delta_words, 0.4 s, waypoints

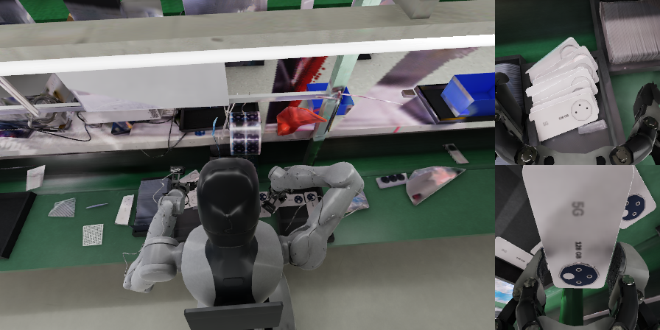R 138 1230 544, 0 100 0, -77 0 63, 71. L -342 1138 613, 5 57 82, 100 0 -6, 120. Camera 1368, -2 85 53, 100 2 0

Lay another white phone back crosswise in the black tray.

R right 76 down 30 near 24 cw 27 close 10
